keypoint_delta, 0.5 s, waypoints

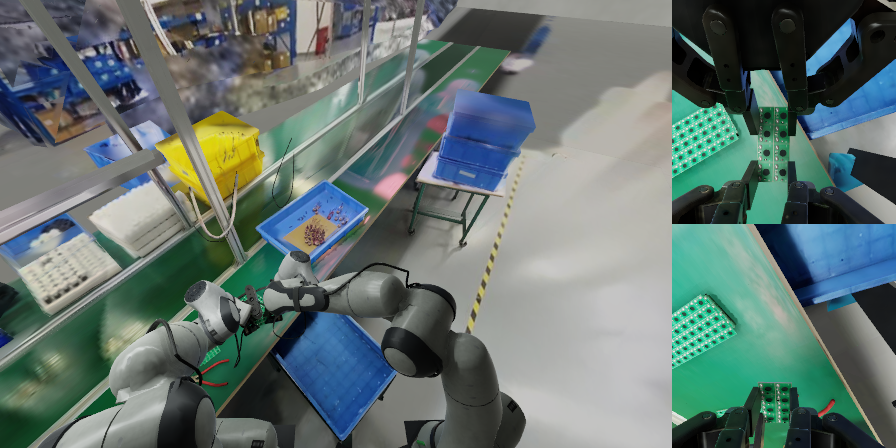R -259 1017 442, -42 88 -21, 44 -1 -90, 28. L -304 1023 421, 25 96 12, 44 0 -90, 28. Camera 1326, 1 73 68, 100 -1 0

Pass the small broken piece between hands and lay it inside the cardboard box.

R499499501488501526514501475 L501499499493501515507501485
